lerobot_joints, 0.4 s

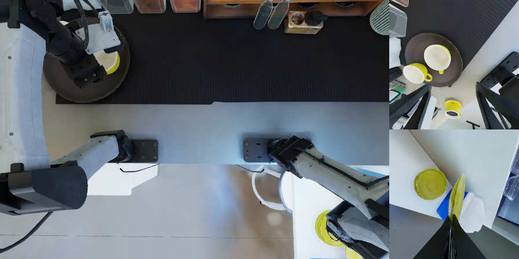R joints -143 114 28 38 -9 -99, -274 -472 229, -43 -53 -73, -48 -56 68, 4. L joints 6 72 72 -84 -3 67, 208 261 474, 10 6 -99, -87 -49 -12, 80. Camera -4 -5 997, 10 3 -99, 0 -100 -3
{"right_j1.pos": -142.6, "right_j2.pos": 114.1, "right_j3.pos": 27.7, "right_j4.pos": 38.3, "right_j5.pos": -8.8, "right_j6.pos": -99.0, "right_grip.pos": 4, "left_j1.pos": 6.2, "left_j2.pos": 72.2, "left_j3.pos": 71.9, "left_j4.pos": -83.6, "left_j5.pos": -3.0, "left_j6.pos": 66.8, "left_grip.pos": 82}

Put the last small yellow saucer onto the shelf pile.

{"right_j1.pos": -142.6, "right_j2.pos": 135.3, "right_j3.pos": 28.9, "right_j4.pos": 62.8, "right_j5.pos": -11.4, "right_j6.pos": -99.8, "right_grip.pos": 0, "left_j1.pos": 6.2, "left_j2.pos": 72.2, "left_j3.pos": 71.9, "left_j4.pos": -83.6, "left_j5.pos": -3.0, "left_j6.pos": 66.8, "left_grip.pos": 82}
